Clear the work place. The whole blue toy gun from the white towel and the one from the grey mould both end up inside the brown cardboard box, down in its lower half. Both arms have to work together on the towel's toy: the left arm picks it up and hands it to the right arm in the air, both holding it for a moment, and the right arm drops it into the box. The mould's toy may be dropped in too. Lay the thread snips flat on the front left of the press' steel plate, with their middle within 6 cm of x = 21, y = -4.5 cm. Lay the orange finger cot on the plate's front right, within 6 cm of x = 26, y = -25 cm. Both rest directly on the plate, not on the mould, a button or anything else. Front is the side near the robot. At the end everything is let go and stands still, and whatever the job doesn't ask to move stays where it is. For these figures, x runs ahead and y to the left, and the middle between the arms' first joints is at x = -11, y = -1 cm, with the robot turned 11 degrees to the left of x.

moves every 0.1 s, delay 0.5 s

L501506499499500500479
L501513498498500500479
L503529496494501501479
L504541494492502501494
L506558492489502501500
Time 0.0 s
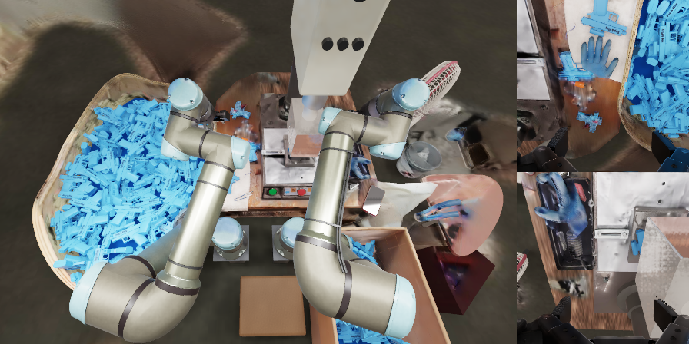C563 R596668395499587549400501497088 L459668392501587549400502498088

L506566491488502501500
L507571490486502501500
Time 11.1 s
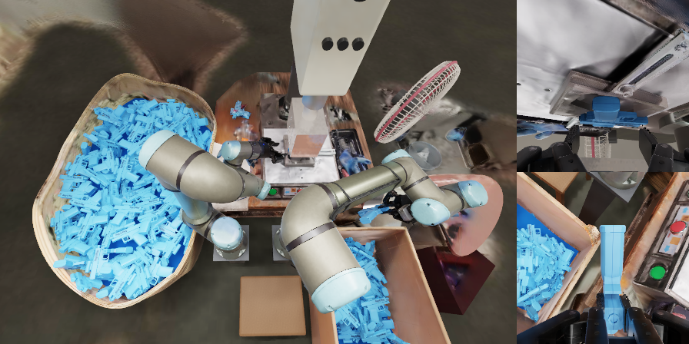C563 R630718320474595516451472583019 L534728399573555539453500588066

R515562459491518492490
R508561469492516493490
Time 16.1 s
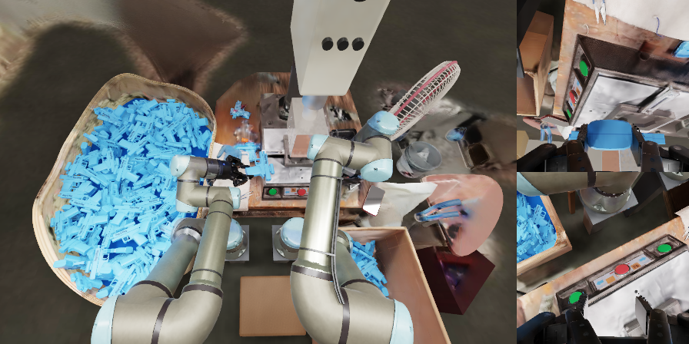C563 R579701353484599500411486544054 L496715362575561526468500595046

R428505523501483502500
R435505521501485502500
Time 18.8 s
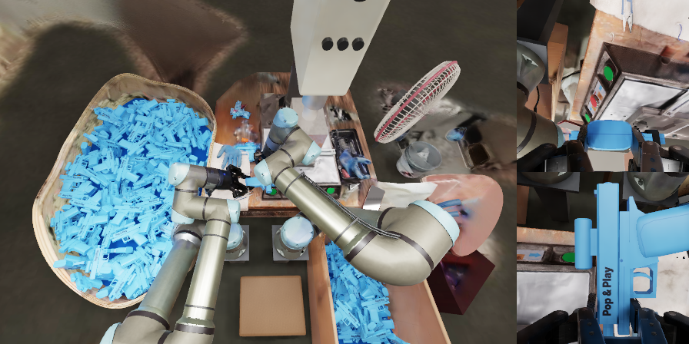C563 R511721370480598493402480493036 L497713348574564522472500596046

R506497502 L495495499500500500520
R511494503 L490491497500500500514
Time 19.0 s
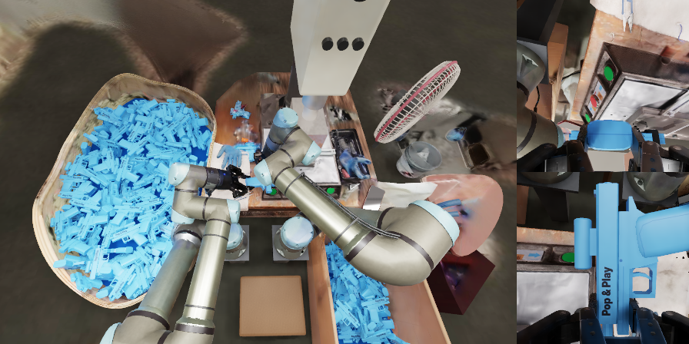C563 R511721370480598493402479493033 L497713348574564521472500596046

R527486504500502500490 L481485496500500501500
R539481504500503500490 L475483494499500503500
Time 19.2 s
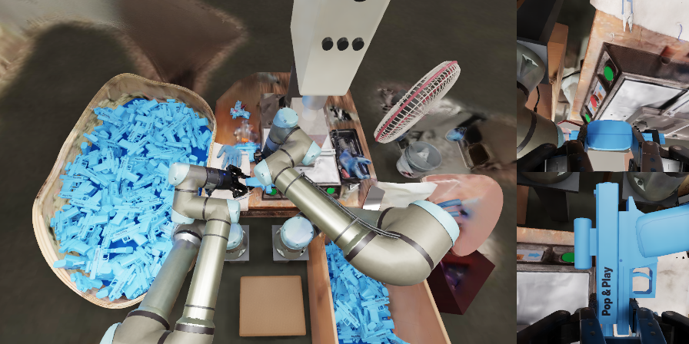C563 R511721370480598493402479493033 L497713348574564521472500596046

R558479498499509500490 L476493498498499508500
R567481491499513499490 L482506500496498512500
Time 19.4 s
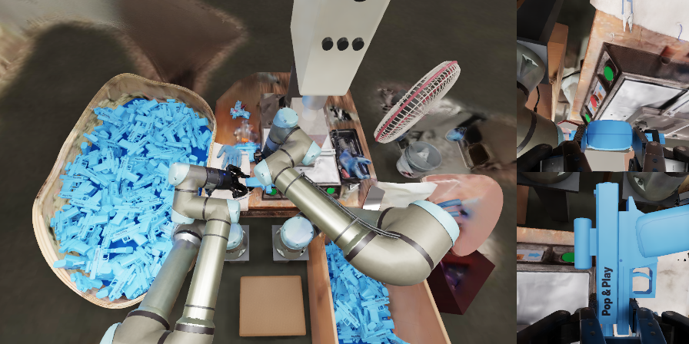C563 R511721370480598493402479493033 L497713348574564521472500596052

R573486481498518499490 L494534507493496522500
R572489477499520499490 L500549511490495529500
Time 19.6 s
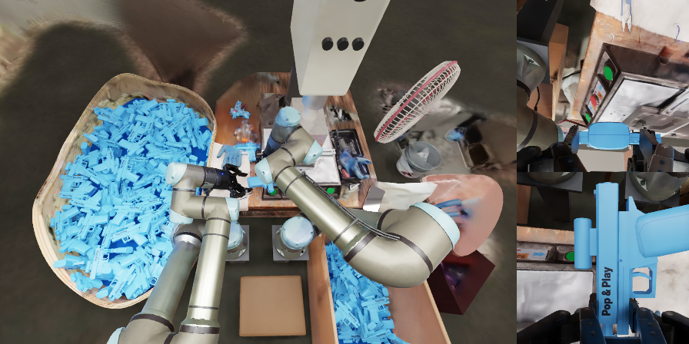C563 R514720370480598493402480493033 L495711347573564521472500596066

R572492474498522499490 L507566515488495536500
R572491475498523498490 L506569516488494538500
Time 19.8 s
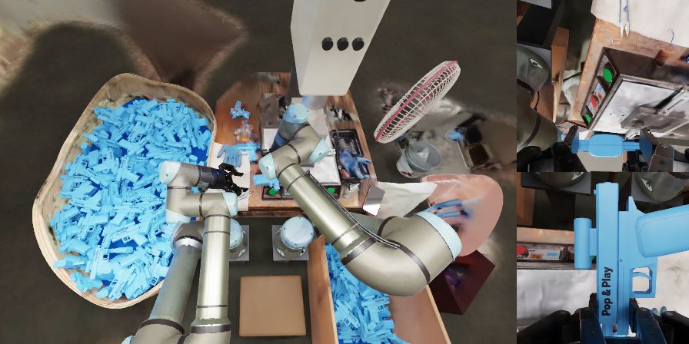C563 R522716371480598493402480496033 L490708346572566521472500596066

R572492474498523498490 L507565515489495535500
R572493472498523498490 L505559513490495532500
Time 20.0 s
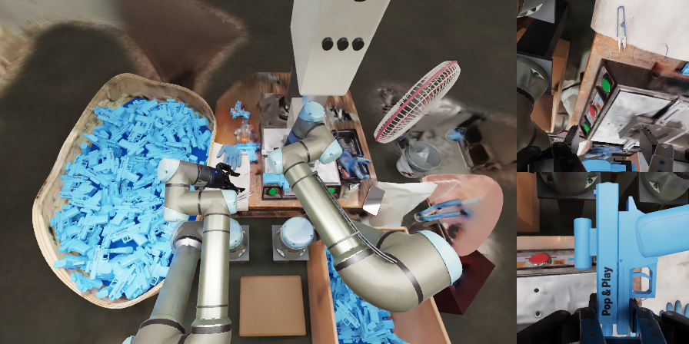C563 R534713370480598494402480505033 L487710347565573520470501595066

R570496468498523499490 L503542509492496522500
R569497465498523498490 L502529506495498516500
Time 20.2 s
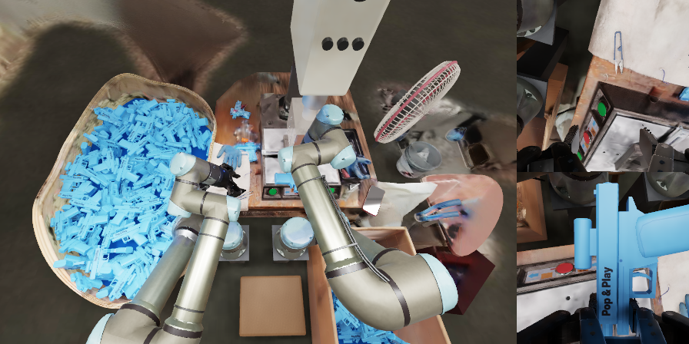C563 R548712366480598496403481518033 L487720349550585516467502594066

R565501459498523498490 L501512503498499506500
R563502456498524498490 L501505501
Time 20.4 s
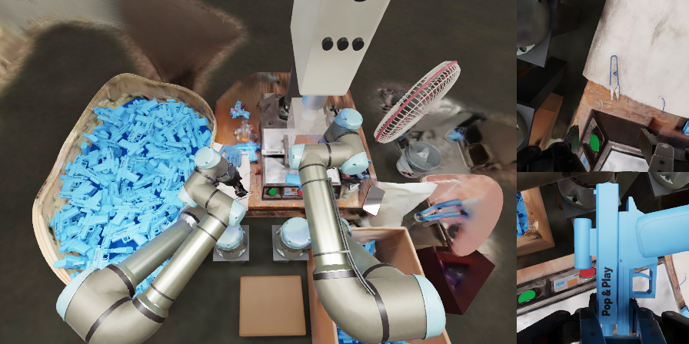C563 R561710362481598497407483532033 L489732352528596510463501593066

R559506451498524498490
R557508449498525498490
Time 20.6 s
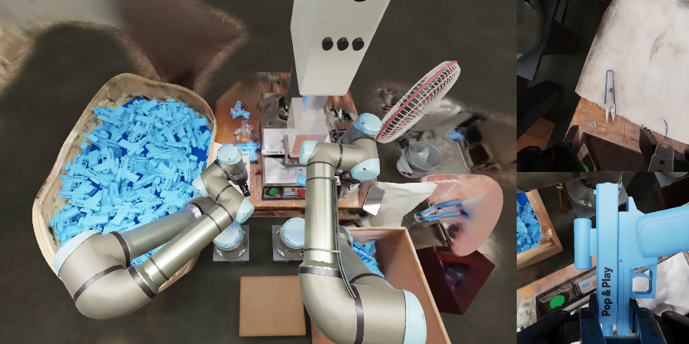C563 R574709357482598499412484545033 L489742354510599503460501592066

R551511444498524498490
R548513441498524498490
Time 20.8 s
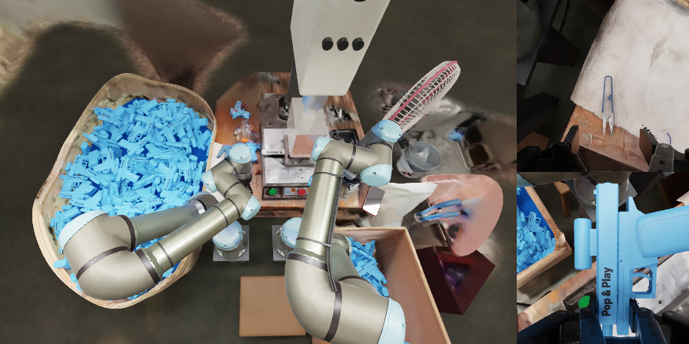C563 R587709351483599500420486558033 L490747355501600500459500591066

R542516437498523498490
R539518436498523498490
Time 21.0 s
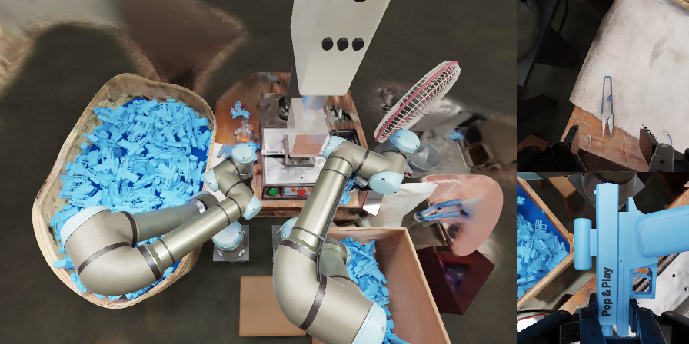C563 R598710343484599501429488570033 L490747355500600500459500591066

R534520434498522499490
R533521433498522498490
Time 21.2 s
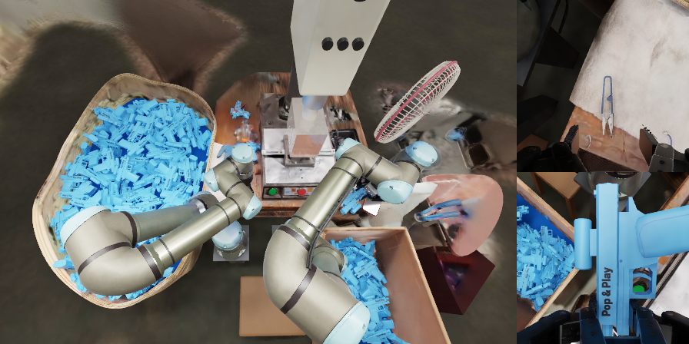C563 R609711334486599502441490580033 L490747355500600500459500591066

R532521433498522498490
R533521433498523498490
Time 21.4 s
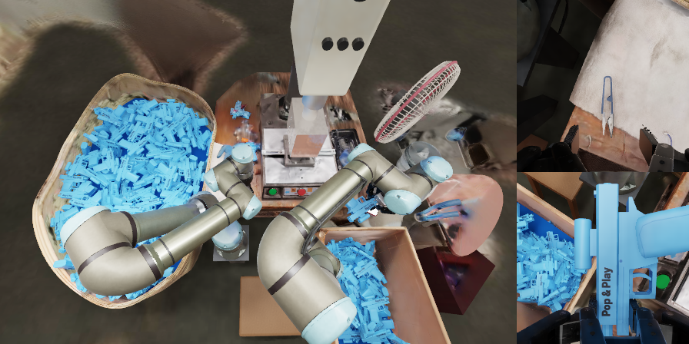C563 R617714323487599503453491588033 L490747355500600500459500591066

R532521433499522499490
R533521432498522498490
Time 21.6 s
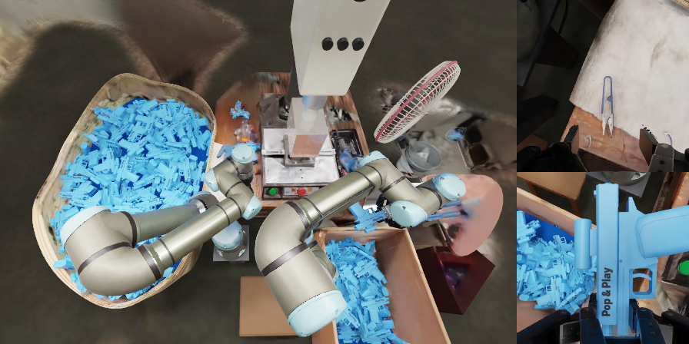C563 R623716315489599503463493593033 L490747355500600500459500591066

R532522433498522498490
R532522433498523498490
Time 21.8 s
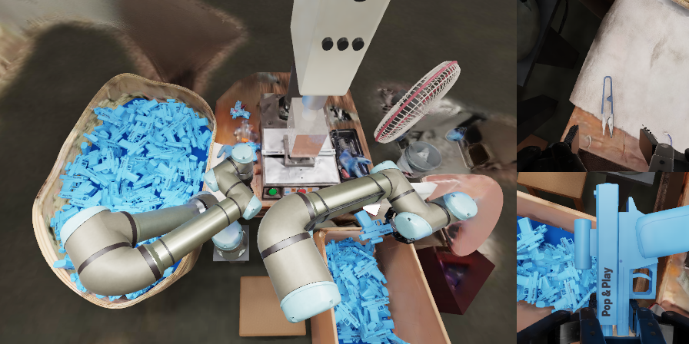C563 R629720303490599503476494597033 L490747355500600500459500591066

R530530436498524498490
R528536438498525498490
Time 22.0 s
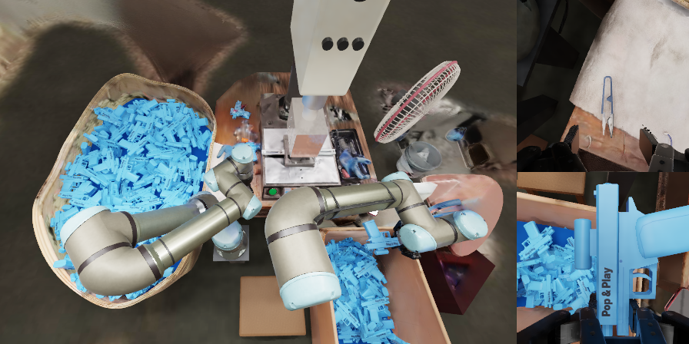C563 R636724291492600504490496599033 L490747355500600500459500591066

R522549447498525498490
R517555452498525498490
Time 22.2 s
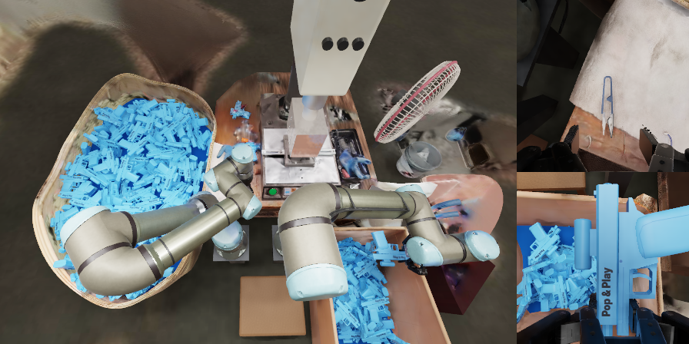C563 R642728279493600504503496600033 L490747355500600500459500591066

R510559465498522499490
R505556472498520499490
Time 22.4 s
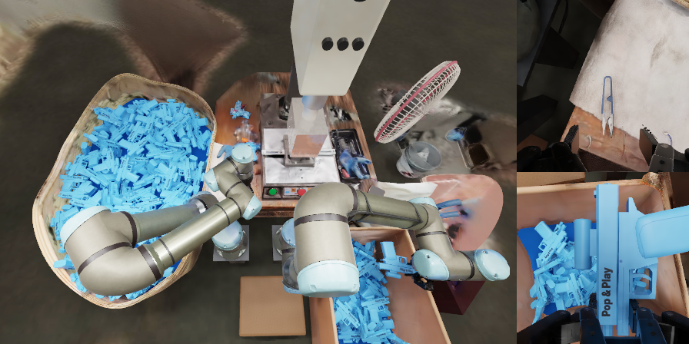C563 R650733264495600503521498598033 L490747355500600500459500591066

R502542484499513499490
R500529490499509499490
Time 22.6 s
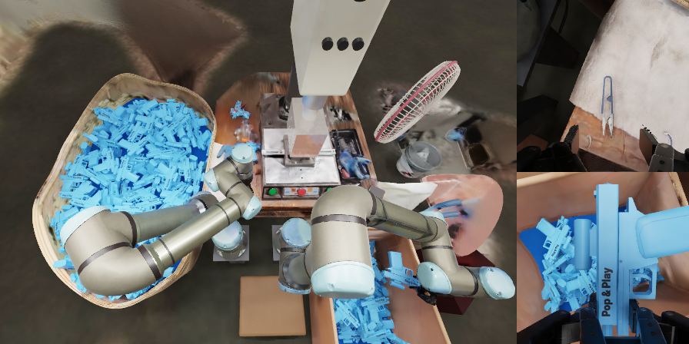C563 R655741254497600502536499593033 L490747355500600500459500591066

R500512497500504500490
R499505499
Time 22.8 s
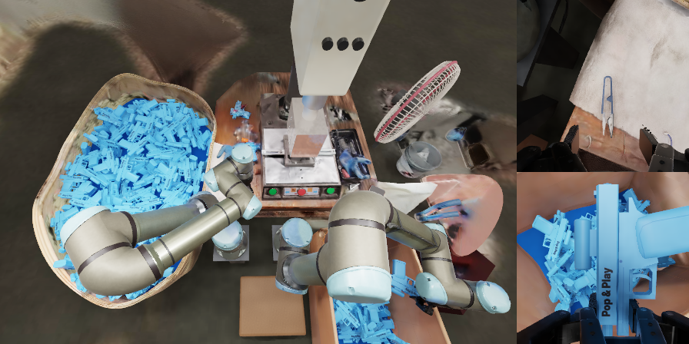C563 R658751246499600501550499586033 L490747355500600500459500591066

hold
hold
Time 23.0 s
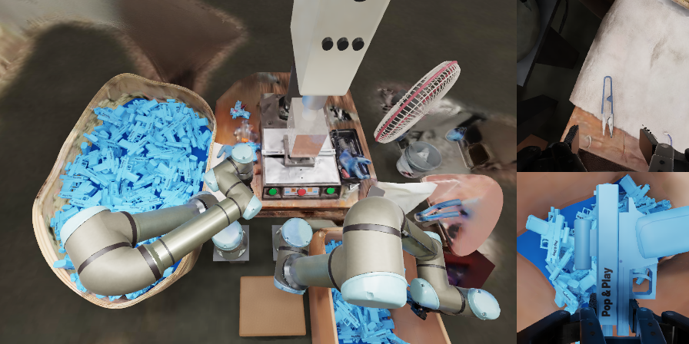C563 R659761241499600500560500580033 L490747355500600500459500591066

hold
R501499499500500500534 L498507499500500500476
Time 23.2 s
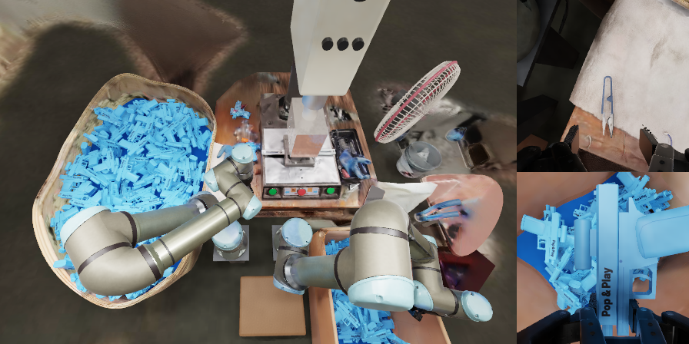C563 R659765240500600500564500577033 L490747355500600500459500591066

R501499499500500500534 L496515498500500500476
R500499500500500500534 L492533497500500500477
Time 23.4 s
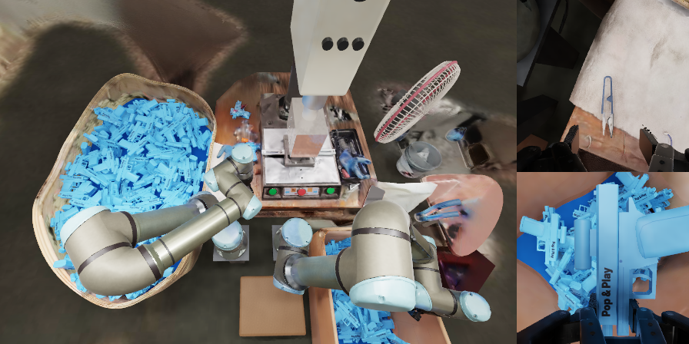C563 R659766240500600500564500577033 L490747355500600500459500591066

R499500500500500500526 L490546496500500501492
R499500500500500500513 L491548497
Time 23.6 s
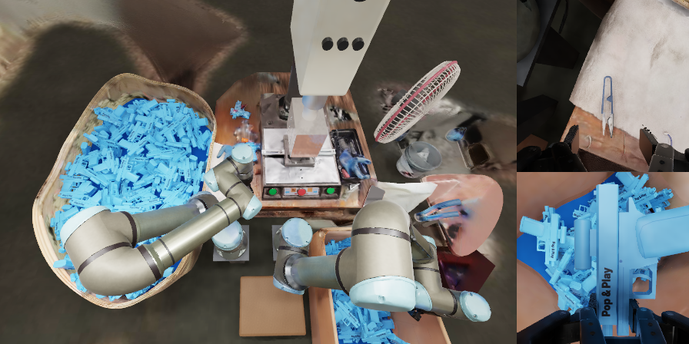C563 R659766240500600500564500576033 L490747355500600500459500591066

L495540498
L498527500
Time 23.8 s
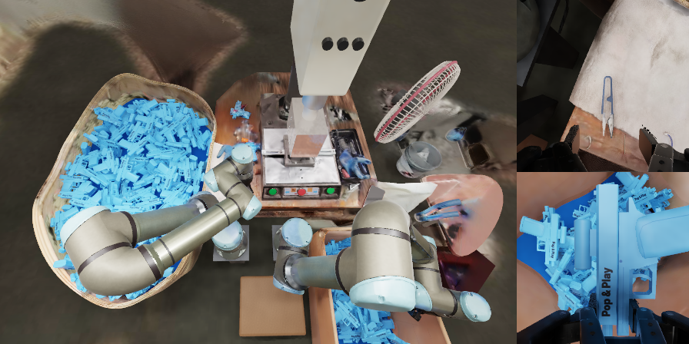C563 R659766240500600500564500576037 L489748355501600500459500591058

L498520499
L499509500
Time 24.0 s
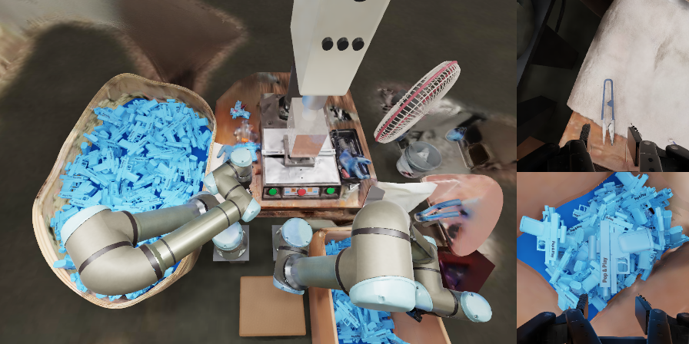C563 R660765240500600500564500576054 L489752355501600500459500591042

L499504500
hold
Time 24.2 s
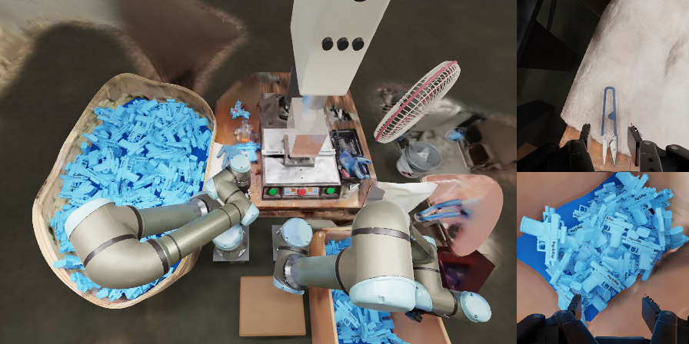C563 R659766240500600500564500576067 L487762354500600500459500591042

hold
L500500501500500500460
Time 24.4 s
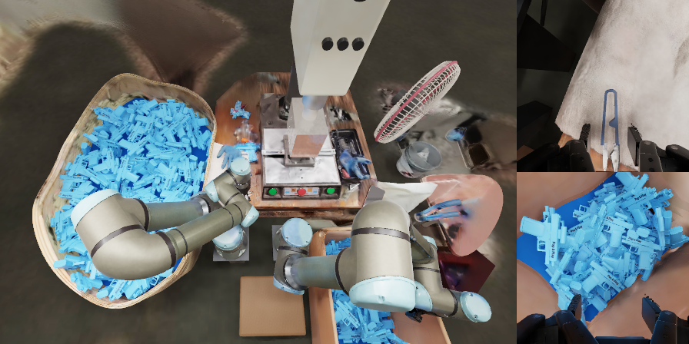C563 R659765240500600500564500576067 L487768354500600500459500591042

L500501501500500500460
L500501501500500500460
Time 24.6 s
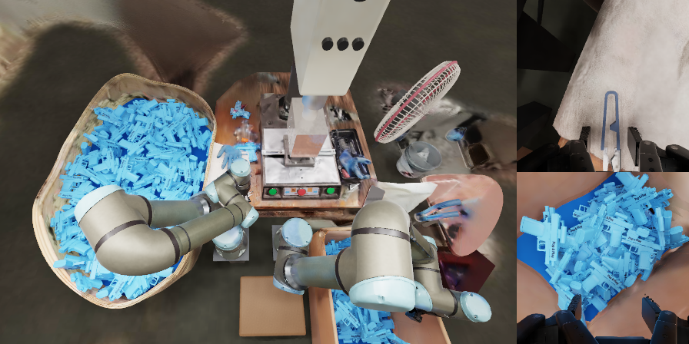C563 R659765240500600500564500576067 L486770354500600500459500591042

L500500500500500500474
L499495500500501500481
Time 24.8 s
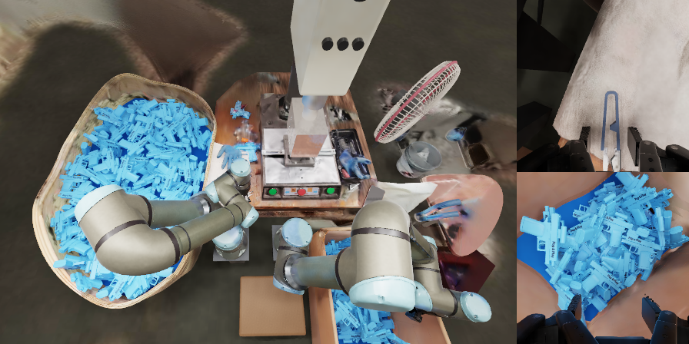C563 R659765240500600500564500576067 L486770354500600500459500591042

L500490500500501500481
L501475500500504500481
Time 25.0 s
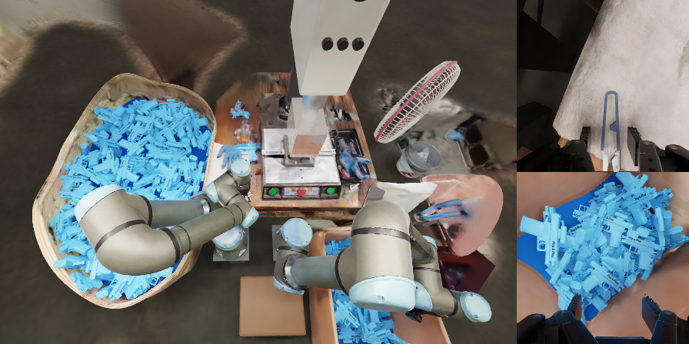C563 R659765240500600500564500576067 L486770354500600500459500591034

L501464500500505500490
L501447501500508499490
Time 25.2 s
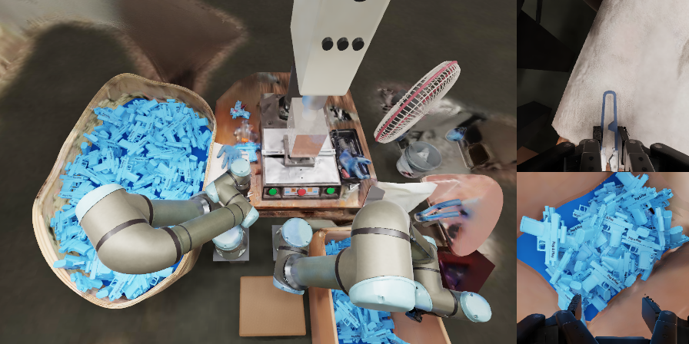C563 R659765240500600500564500576067 L486770354500600500459500591020

L501439501500509499490
L509443504500510499490
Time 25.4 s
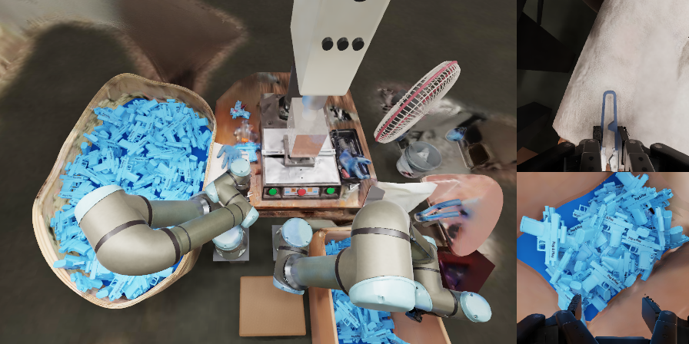C563 R659765240500600500564500576067 L486769354500600500459500591020

L516454507500509500490
L532472514500509500490
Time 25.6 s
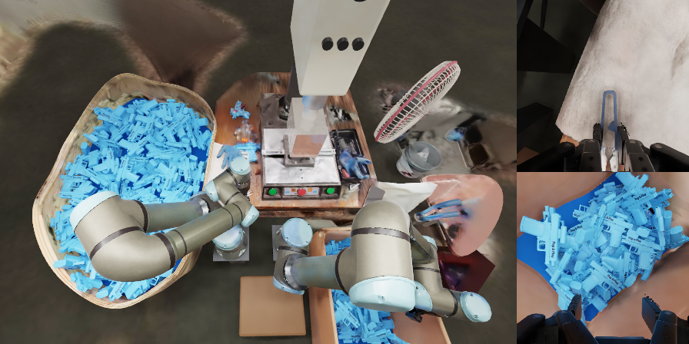C563 R659765240500600500564500576067 L486765354499600500461500592020

L541481518500509500490
L555493525500510500490
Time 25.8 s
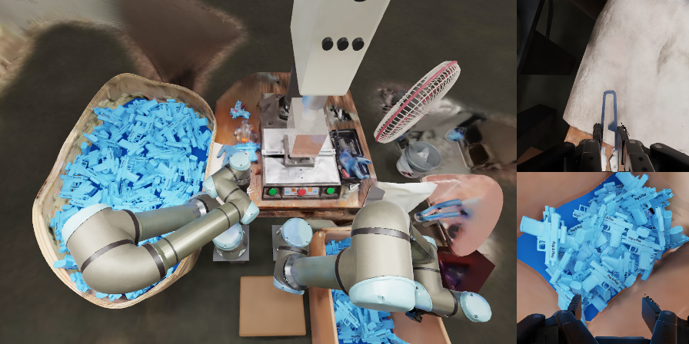C563 R659765240500600500564500576067 L486755354500600500466500594020

L562497528500511500490
L566501529500511500490
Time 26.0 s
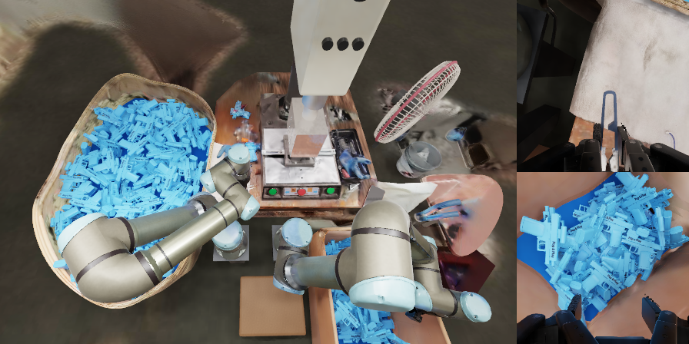C563 R659765240500600500564500576067 L487746354500600500470500595020

L564500528500511500490
L551505523500508500490
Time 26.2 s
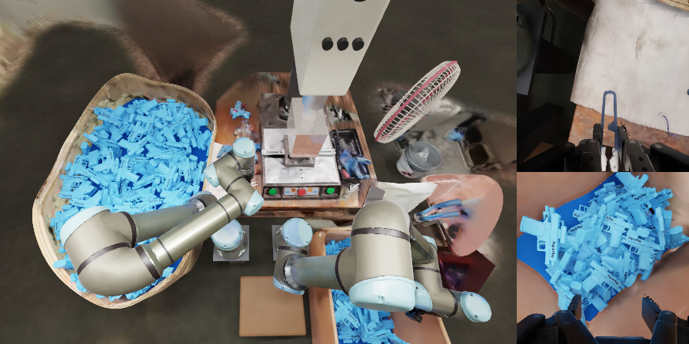C563 R659765240500600500564500576067 L493739357500600500477500597020

L540510518500507500490
L523520510500504500490
